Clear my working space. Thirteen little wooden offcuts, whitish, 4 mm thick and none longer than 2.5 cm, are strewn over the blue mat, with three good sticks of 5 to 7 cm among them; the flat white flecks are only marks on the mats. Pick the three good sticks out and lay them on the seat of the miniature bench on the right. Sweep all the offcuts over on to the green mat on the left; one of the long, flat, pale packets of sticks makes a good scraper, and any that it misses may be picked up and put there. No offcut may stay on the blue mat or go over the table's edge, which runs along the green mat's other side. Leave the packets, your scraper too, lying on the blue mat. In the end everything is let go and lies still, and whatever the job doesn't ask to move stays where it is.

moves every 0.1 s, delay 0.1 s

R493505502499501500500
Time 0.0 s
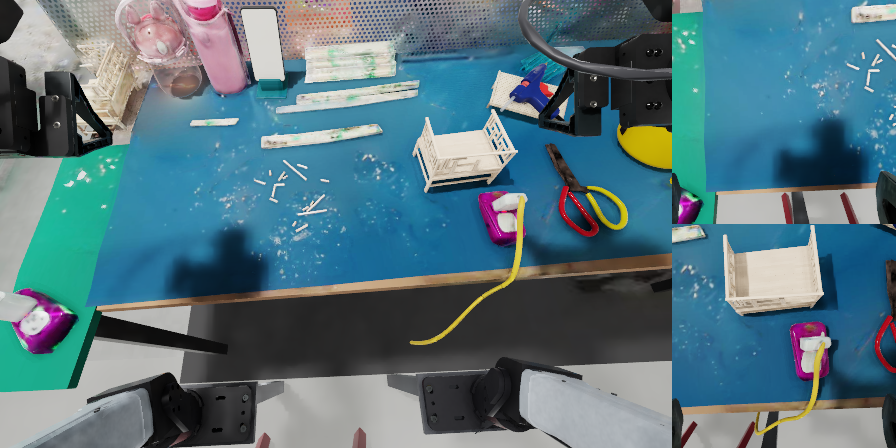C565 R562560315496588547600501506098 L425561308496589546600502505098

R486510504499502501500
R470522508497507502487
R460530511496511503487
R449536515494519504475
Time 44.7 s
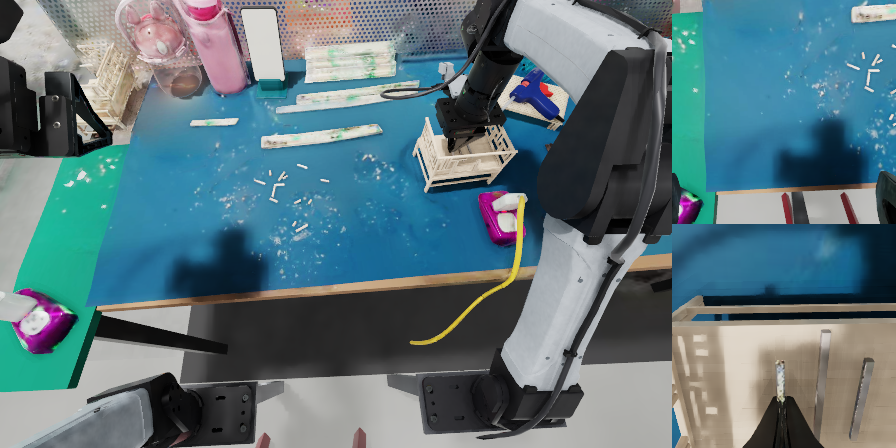C565 R552621352499600498599502515004 L425561308496589546600502505098

R500502500501500499508
R500502499
R500502499
R500502498
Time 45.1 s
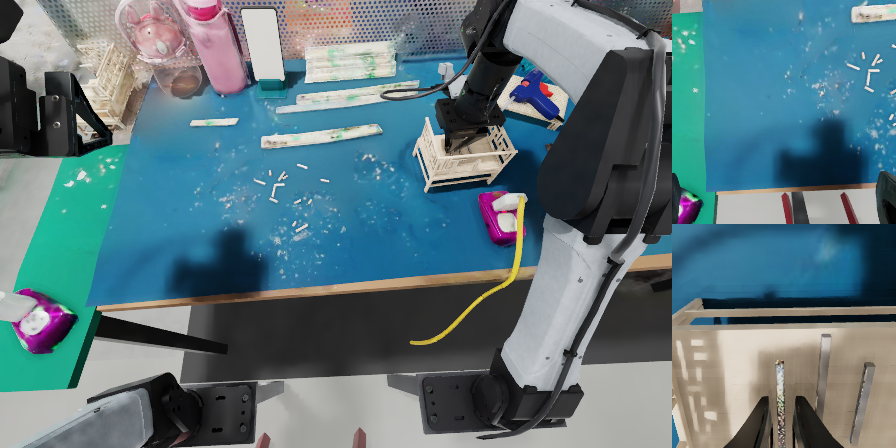C565 R552621352499600499599501515013 L425561308496589546600502505098

R500502499
hold
hold
hold
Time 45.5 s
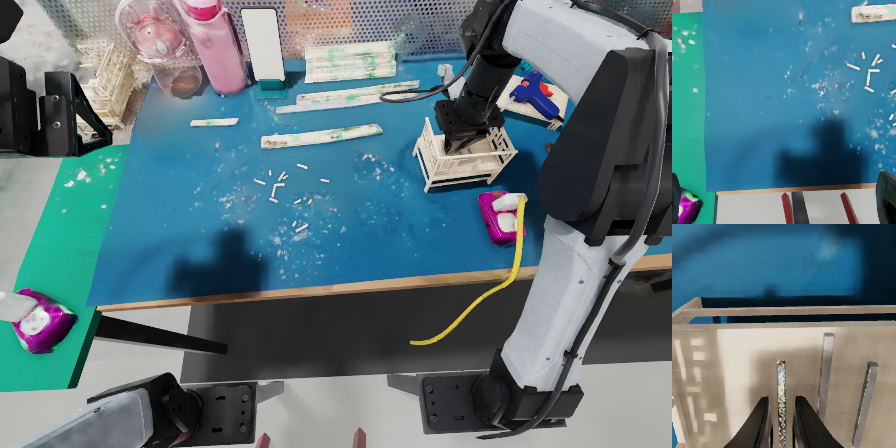C565 R552621352499600499599501515013 L425561308496589546600502505098

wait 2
R500492500 L505504505500502500500
R500484500 L510508510500503501500
R500466500501500500500 L521517521500508502495
R500449501503500500500 L529524530500512503495
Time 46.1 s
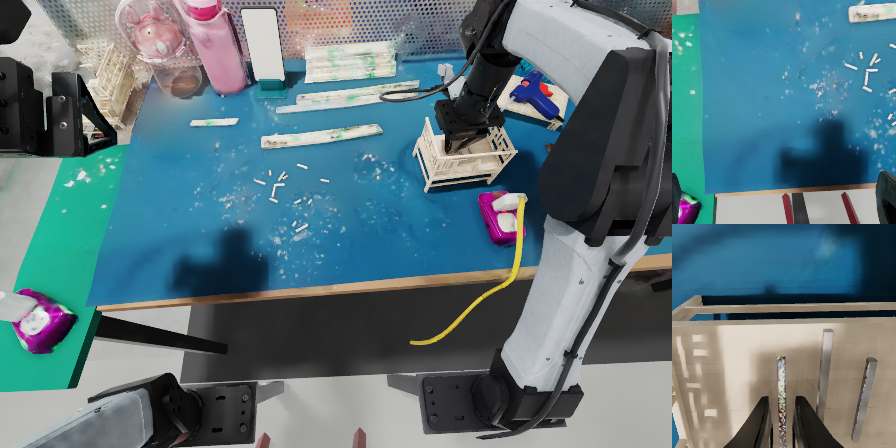C565 R552619352499600500599501515013 L429563309497589545600503501096

R502439498510500501500 L537531542501518504489
R504435492516500502500 L541535550502522505492
R512440481521500503500 L544536554503527506487
R519449477524500504500 L545535556504531507492
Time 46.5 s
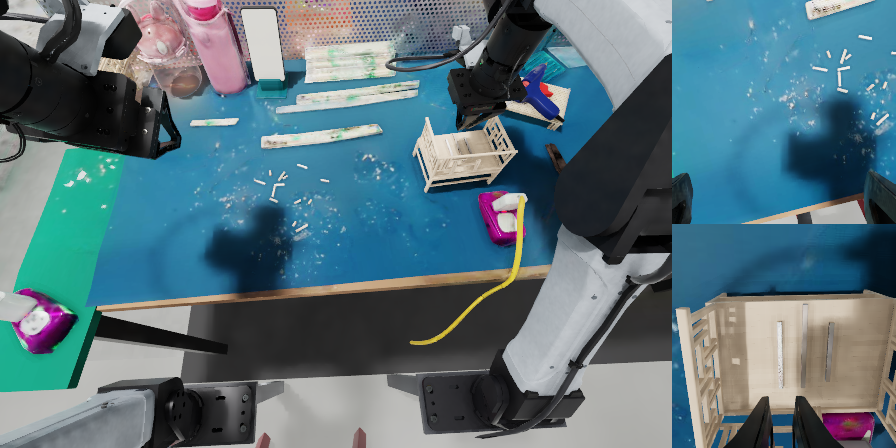C565 R552599350499599514599499515013 L443574321505591542597505477082

R522467483520500504500 L545534555505534508487
R521480493516499504500 L547534554506536508491
R511492506510498503500 L549534553505538507488
R503501508505497502500 L551531553506540507493
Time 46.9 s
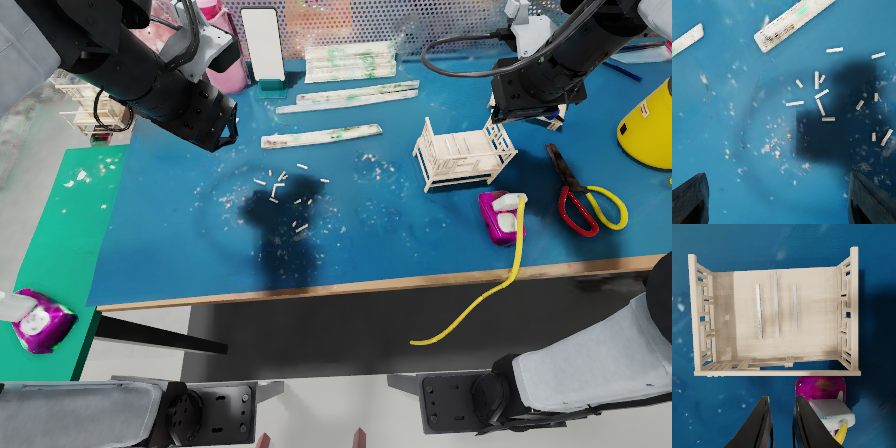C565 R559589342498595530599498512013 L456588335512592538583512446067

R500502509502497502500 L552528555506540506490
R500502508502498502500 L553526553507541505494
R500502507501498502500 L554529551506539505495
R500502506 L554534549504538505500
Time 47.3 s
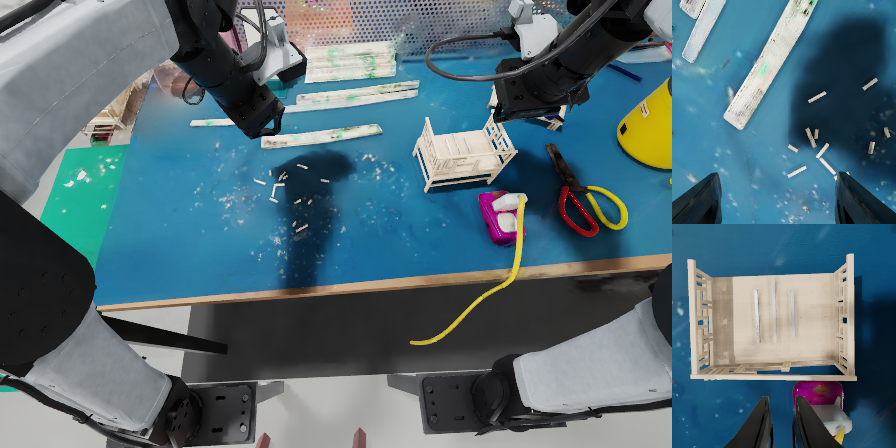C565 R559589343497595532599499514013 L471599352520592534556518419057

R501502505 L553540546503535504500
R502503505 L551546542501533504500
R501503504 L542548530499524503500
R501503503 L535548522498517502500
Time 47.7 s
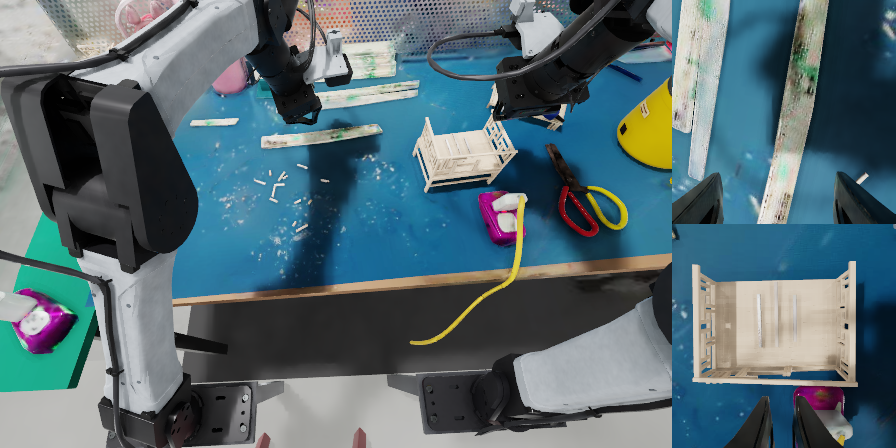C565 R559589344495594532599500515013 L486613370526591531528524407056

R500501502 L525539509497511501500
R500499501 L518530506498507500500
R500498501 L511517501498504499500
R500498501 L508508501
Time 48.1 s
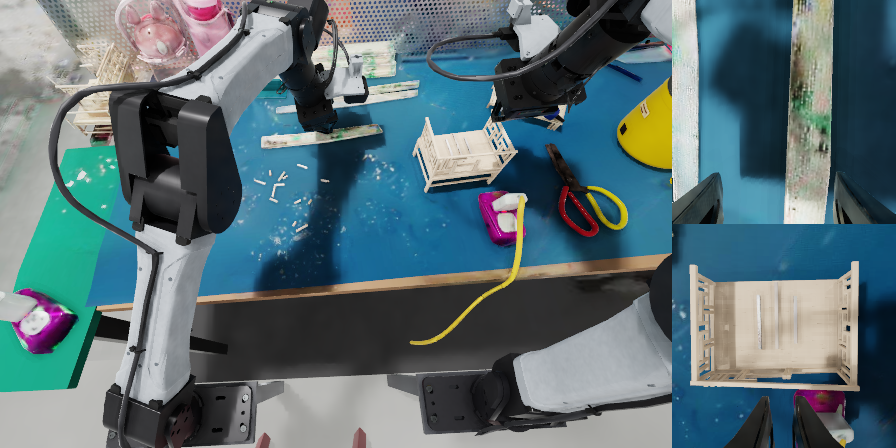C565 R559590344495595532599500515013 L491624372526593527520522405056

L507504501
L507504500
L506507498
L506507498
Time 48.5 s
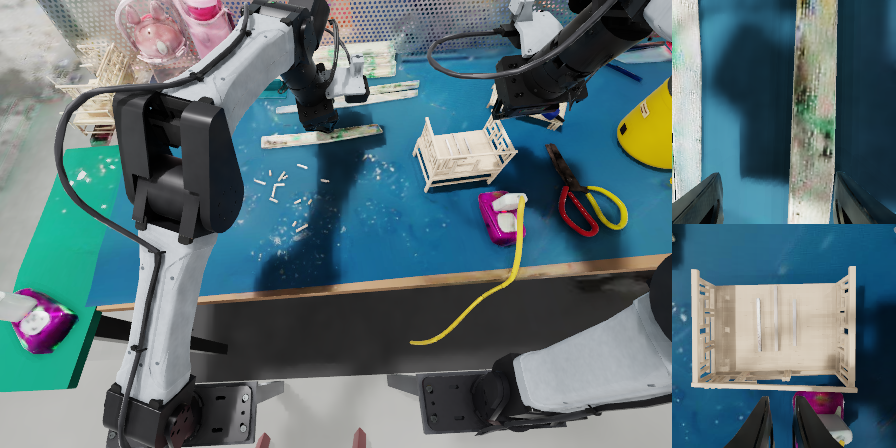C565 R559589345495594533599500515013 L491623373527592528520523405056

L505507498
L504505498
L503502498
hold
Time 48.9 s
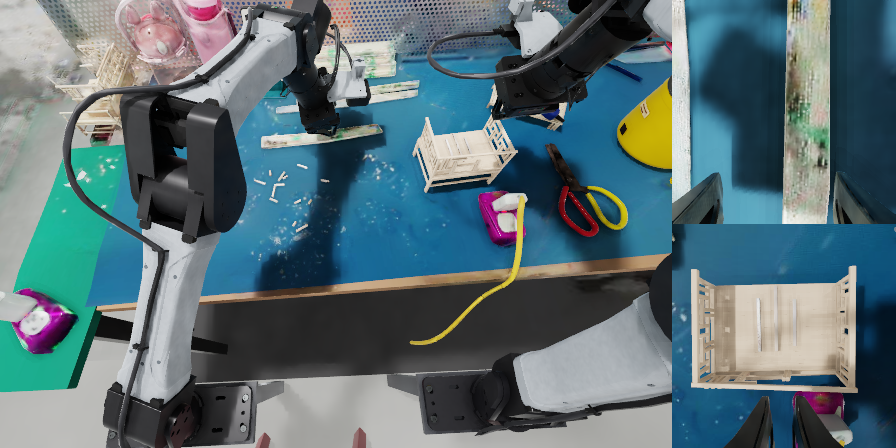C565 R559589345495594533599500515013 L493625373528592526519521404056

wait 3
L498504498499500501500
L498508496
L498514495497499502500
L497518494497499503500
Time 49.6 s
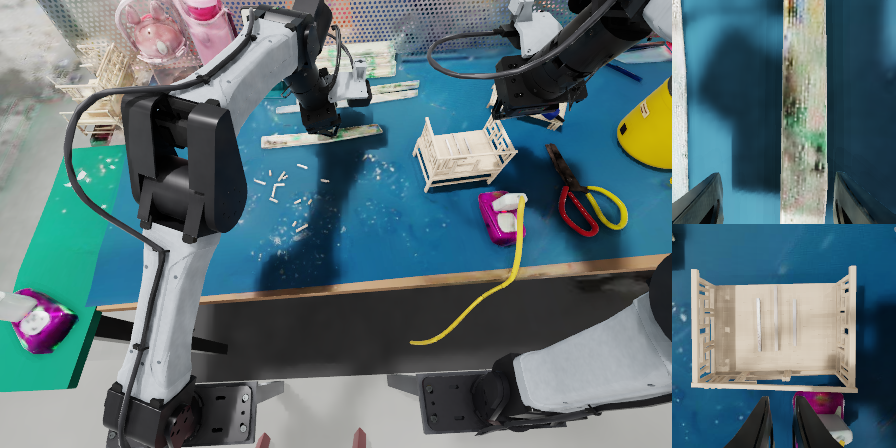C565 R559589345495594533599500515013 L493626372528593525518521404056

L498515496497499502500
L497517496497500502500
L497517496497499503500
L496517496497499503500
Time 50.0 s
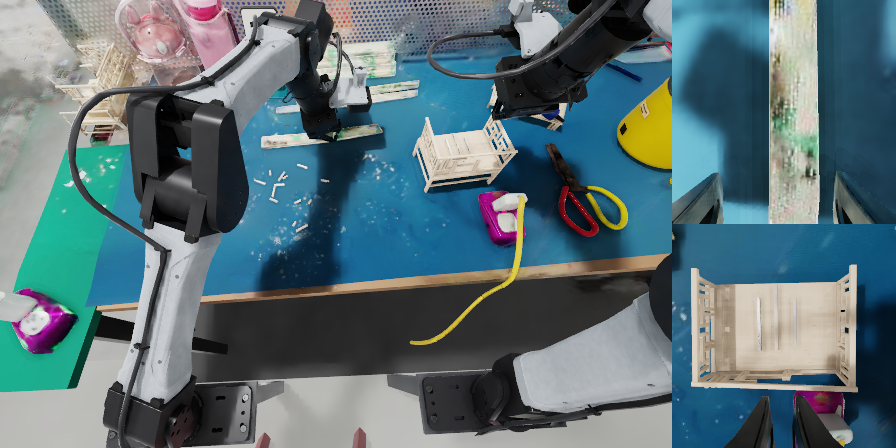C565 R559589344495594532599500515013 L493629371528593523518519403056

L496516496497499502500
L496516496497499502500
L496516496497499502500
L496516497497499502500
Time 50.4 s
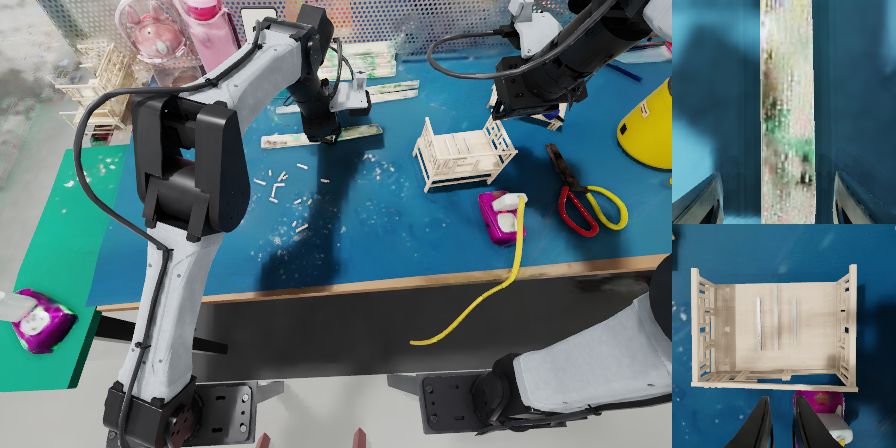C565 R559589344495594532599500515013 L493631371527594522518518403056

L496516496497499503500
L496513496497499502500
L496510497
L496509497
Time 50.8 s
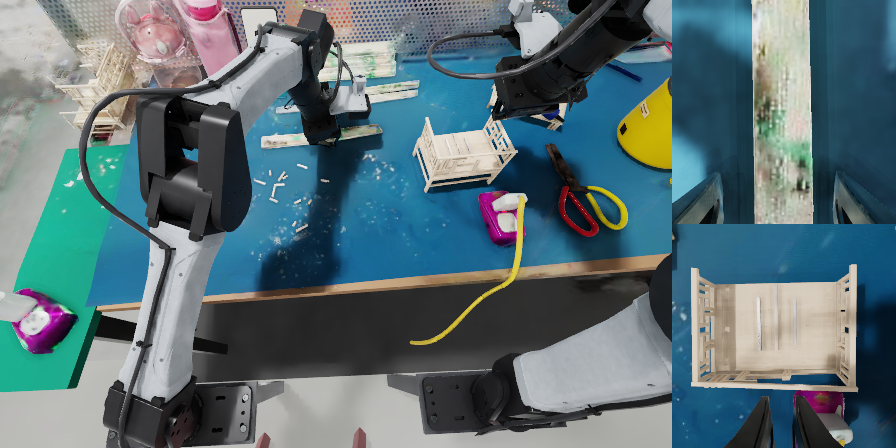C565 R559589344495594532599500515013 L493632371527594521518517403056

L496509497
L497509497
L496509497
L496509497
L496509497
L496509497
L497509497
L497503497
L497498497
L497498497
L497498498
L497497499499499502460
L497497499500499502460
L498497500500499501462
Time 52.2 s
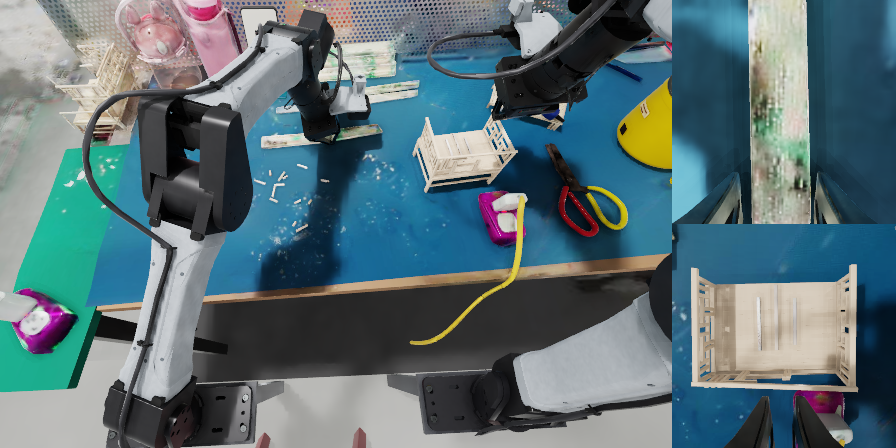C565 R559589344495594532599500515013 L493633370526595519518515403028

L498496500501500501472
L499496500501500501472
L499496501501500501472
L499496501
L500496501
L500496501
L500496501
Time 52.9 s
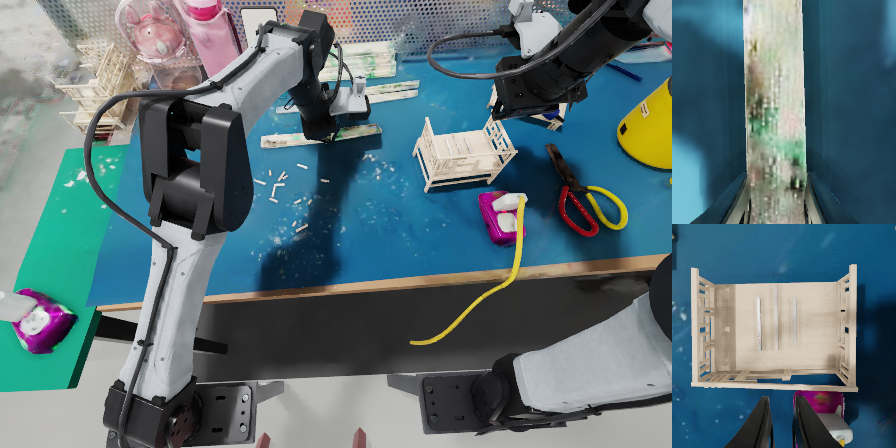C565 R559589344495594532599500515013 L493632370525595520518515403028

L500497501
L500498501
L500498501
L500498501
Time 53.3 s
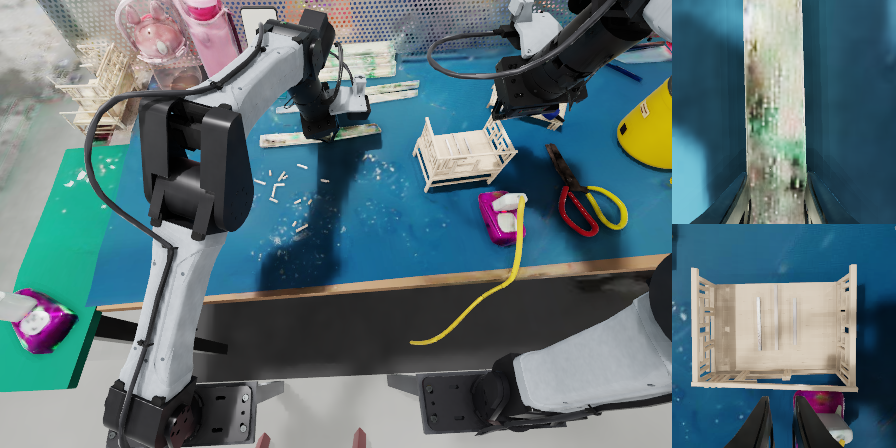C565 R559589344495594532599500515013 L492632370524595520518516403028

L501498501
L501498501
L501498501
hold
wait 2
